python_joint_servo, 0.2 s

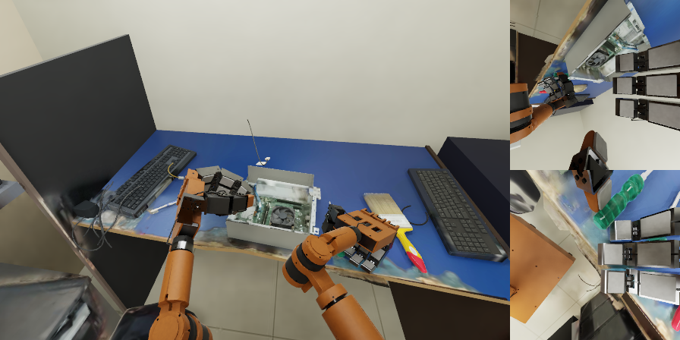R joints 122 -109 -109 -61 109 -84 -108, 520 -275 25, -23 41 -88, 32 89 33, 17, tips -134 -56 128, -131 -92 125, -90 -102 116, -69 -128 104. L joints -95 -93 -36 102 -97 58 -138, 498 17 280, -1 -95 -30, 74 20 -64, 47, tips -135 60 128, -143 115 128, -116 140 127, -92 164 116. Torso joints 631. Base. Camera 82 -3 701, 78 0 -62, -1 -100 -1
right.servo_j([2.132, -1.898, -1.907, -1.063, 1.910, -1.470, -1.886])
right.gripper.move(0.017)
right.move_thumb(-0.134, -0.056, 0.128)
right.move_index(-0.131, -0.092, 0.125)
right.move_middle(-0.090, -0.102, 0.116)
right.move_ring(-0.069, -0.128, 0.104)
left.servo_j([-1.653, -1.615, -0.625, 1.781, -1.686, 1.021, -2.409])
left.gripper.move(0.047)
left.move_thumb(-0.135, 0.060, 0.128)
left.move_index(-0.143, 0.115, 0.128)
left.move_middle(-0.116, 0.140, 0.127)
left.move_ring(-0.092, 0.164, 0.116)
torso.move(0.631)
base.move(0.000, 0.000, 0.000)

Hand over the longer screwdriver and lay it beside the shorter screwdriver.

right.servo_j([2.138, -1.892, -1.913, -1.057, 1.916, -1.474, -1.885])
right.gripper.move(0.026)
right.move_index(-0.132, -0.093, 0.127)
right.move_middle(-0.100, -0.112, 0.122)
right.move_ring(-0.079, -0.138, 0.109)
left.move_middle(-0.116, 0.139, 0.127)
left.move_ring(-0.091, 0.164, 0.116)
